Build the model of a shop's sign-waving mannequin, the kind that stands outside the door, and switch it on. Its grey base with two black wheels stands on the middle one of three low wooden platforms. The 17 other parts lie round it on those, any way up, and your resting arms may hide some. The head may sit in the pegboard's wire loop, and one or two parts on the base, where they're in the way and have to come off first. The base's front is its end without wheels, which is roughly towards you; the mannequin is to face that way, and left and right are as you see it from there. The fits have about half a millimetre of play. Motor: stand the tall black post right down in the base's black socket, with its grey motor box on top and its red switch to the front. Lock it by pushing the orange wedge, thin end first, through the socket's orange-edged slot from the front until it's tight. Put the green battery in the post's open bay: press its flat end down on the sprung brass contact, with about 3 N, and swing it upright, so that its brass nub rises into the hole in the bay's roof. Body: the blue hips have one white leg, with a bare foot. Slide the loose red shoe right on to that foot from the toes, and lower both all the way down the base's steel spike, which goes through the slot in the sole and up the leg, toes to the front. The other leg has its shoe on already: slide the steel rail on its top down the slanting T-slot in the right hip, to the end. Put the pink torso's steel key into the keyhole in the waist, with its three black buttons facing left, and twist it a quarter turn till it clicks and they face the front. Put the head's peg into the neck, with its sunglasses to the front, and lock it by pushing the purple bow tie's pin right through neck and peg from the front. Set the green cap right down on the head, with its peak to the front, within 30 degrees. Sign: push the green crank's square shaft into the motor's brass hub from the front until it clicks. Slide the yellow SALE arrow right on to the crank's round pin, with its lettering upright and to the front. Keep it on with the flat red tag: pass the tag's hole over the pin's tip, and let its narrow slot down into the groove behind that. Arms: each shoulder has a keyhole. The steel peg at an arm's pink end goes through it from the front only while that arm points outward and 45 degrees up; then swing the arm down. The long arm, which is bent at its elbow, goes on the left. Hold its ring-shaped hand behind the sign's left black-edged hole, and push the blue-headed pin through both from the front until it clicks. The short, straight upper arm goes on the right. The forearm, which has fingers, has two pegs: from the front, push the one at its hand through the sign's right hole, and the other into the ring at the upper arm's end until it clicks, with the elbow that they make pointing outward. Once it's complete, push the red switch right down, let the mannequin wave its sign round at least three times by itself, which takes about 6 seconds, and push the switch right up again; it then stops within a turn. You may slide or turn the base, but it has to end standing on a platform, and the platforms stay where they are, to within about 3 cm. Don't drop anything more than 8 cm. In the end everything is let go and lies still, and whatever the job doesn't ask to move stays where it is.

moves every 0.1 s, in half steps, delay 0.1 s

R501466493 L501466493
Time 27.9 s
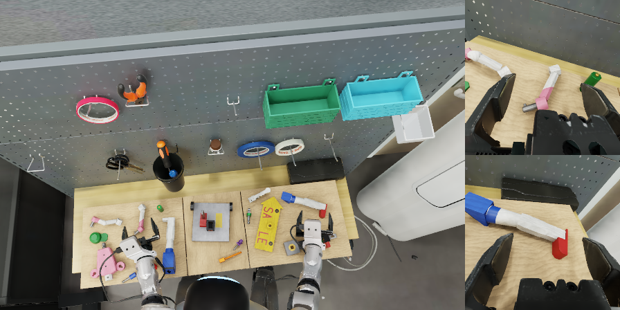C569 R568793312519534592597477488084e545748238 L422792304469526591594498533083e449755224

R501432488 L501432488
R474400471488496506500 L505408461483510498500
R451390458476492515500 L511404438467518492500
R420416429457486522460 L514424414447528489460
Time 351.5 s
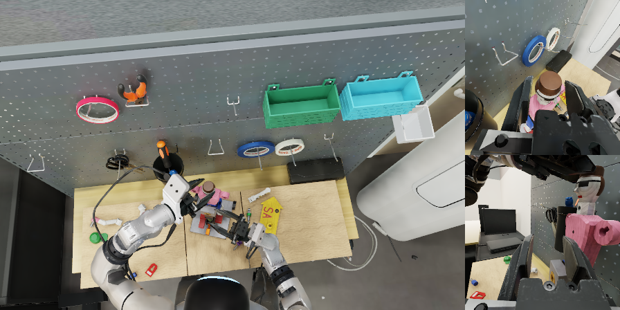C569 R485743298413466535537501593034e541749242 L483723315569537563567502426040e423725262

L489490488
L489492488
L485494485
L488494486
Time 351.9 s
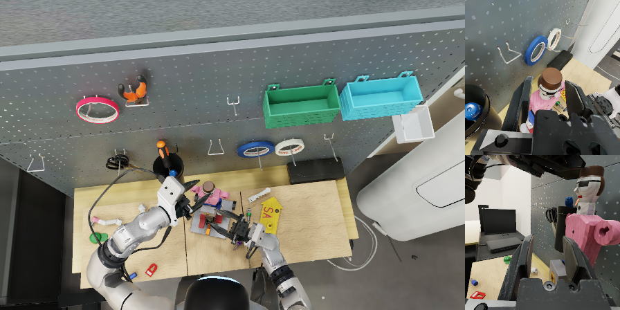C569 R485743298413466535537501593034e541749242 L481722313569536563567502425040e421724260

L488492486
L488492486
L490494489
L495498494
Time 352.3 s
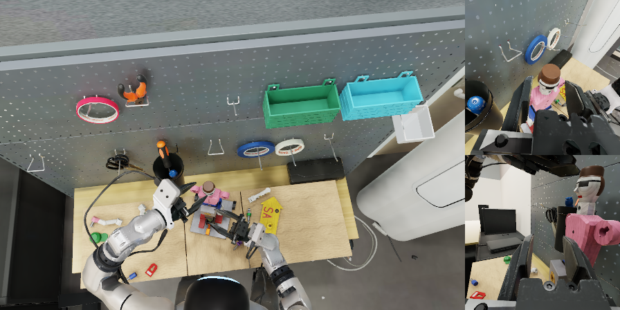C569 R485743298413466535537501593034e541749242 L480720311569536563567502425040e420723258

hold
hold
hold
hold
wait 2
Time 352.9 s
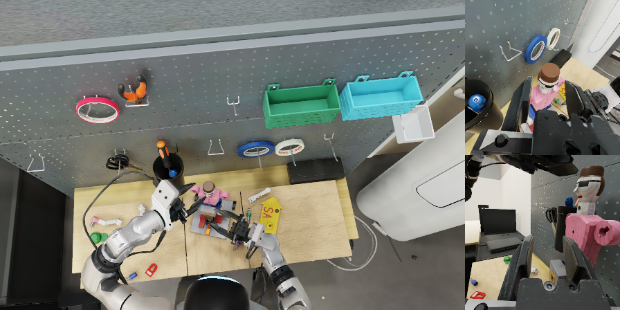C569 R485743298413466535537501593034e541749242 L479720311569536562566502425040e419723258

hold
hold
hold
R510520484478502498500
R520540465459504494500
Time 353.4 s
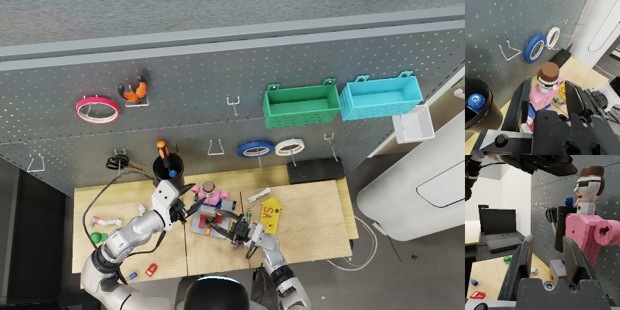C569 R486744298413467537538503593034e543749239 L479720311569536562566502425040e419723258

R529560447436506490500
R529562442426508491500
R531566459418512490500
R533568476418516490500
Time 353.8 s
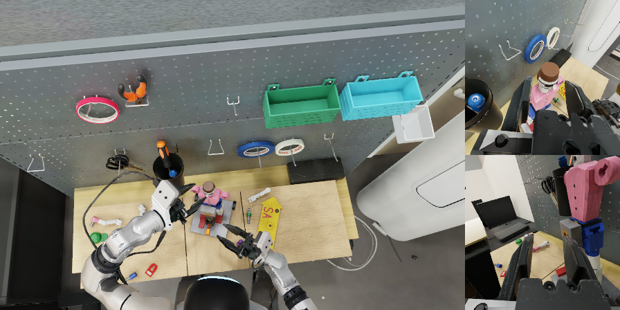C569 R492756289414493551545537581034e551747228 L479720311569536562566502425040e419723258

R537572492418518490494
R543576496418520489494
R544578498417522487495
R545580495417522487500
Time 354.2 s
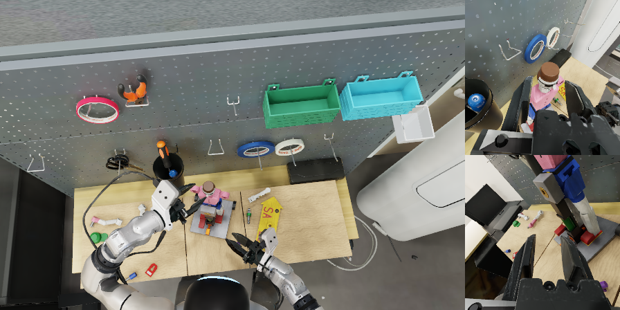C569 R499769288422526556558565549028e556744225 L479720311569536562566502425040e419723258

R545580495417522487500
R547578496417522487500
R550582492414522486500
R552582491415524488500
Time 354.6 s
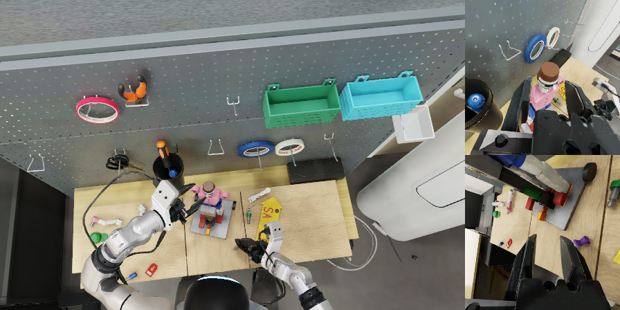C569 R506783288433559545568573507028e557743230 L479720311569536562566502425040e419723258

R542566490427520490500
R534552491443516494500
R521528493467510497500
R512512496484506499500e488508504
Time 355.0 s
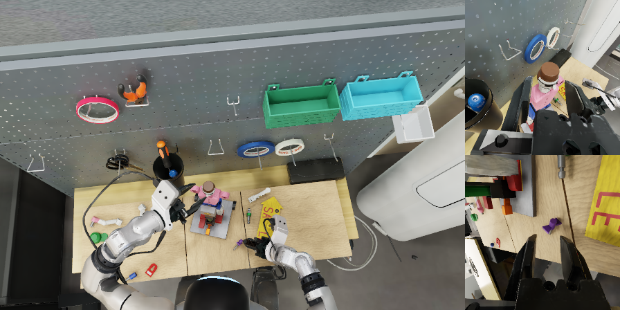C569 R512792287440575527571566476028e556743237 L479720311569536562566502425040e419723258

R504502498494504501500e491508496
R506498503
R513502503
R510502502
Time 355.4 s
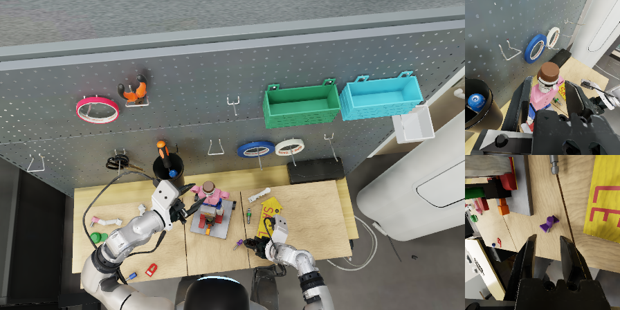C569 R511792286439575526570566474028e554744237 L479720311569536562566502425040e419723258

R510502502
R508500503
R508500503
R508500503
R508500503
R508500503
R508500503
R498512505
R488522508
R482528509
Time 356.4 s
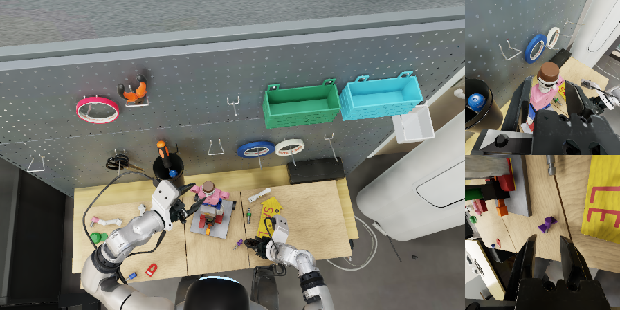C569 R511794287440575526570566473028e554745238 L479720311569537562566502425040e419723258

R484524508
R488520506e475514504
R489516506e476514501
R492512506
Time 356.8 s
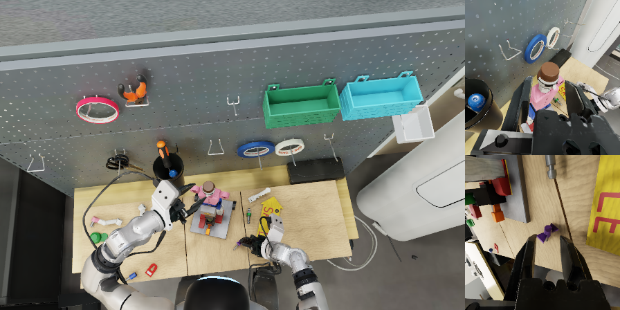C569 R507797288439575526570566473028e550746239 L479720311569537562566502425040e419723258

R498516505
R492514506
R489510506
R492508502
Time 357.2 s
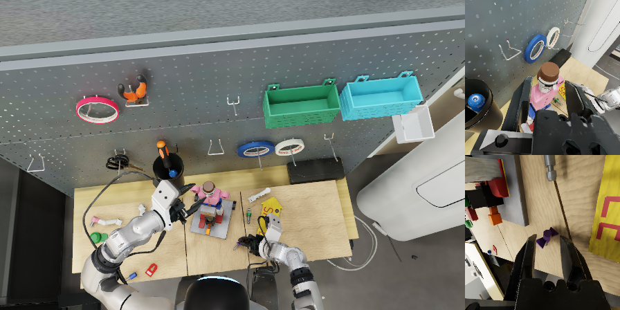C569 R507800289440576526571565472028e548747240 L479720311569537562566502425040e419723258

R494502501
R495500503
R495498503
R496498502
